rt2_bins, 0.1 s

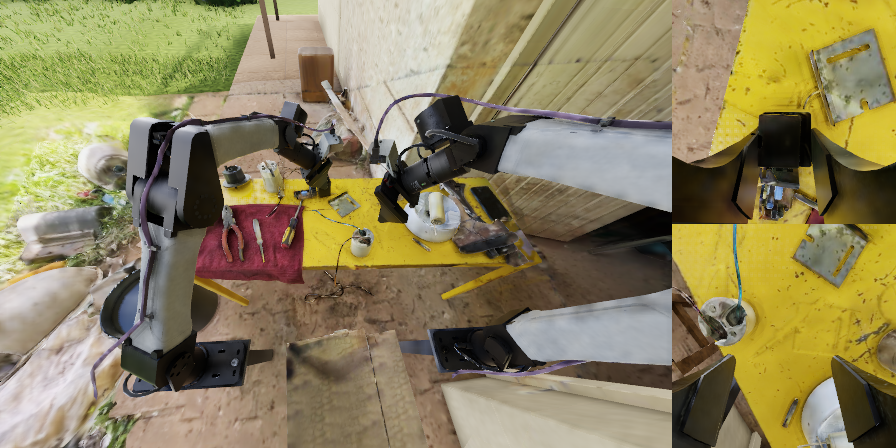R 316 -126 140, 25 57 -78, 91 -41 -1, 87. L 488 34 60, 16 -69 -71, -97 -24 2, 41. Camera 18 24 515, 54 -5 -84, -5 -100 2

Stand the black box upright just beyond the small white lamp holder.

0 134 123 128 129 128 129 1 123 125 132 128 128 128 255
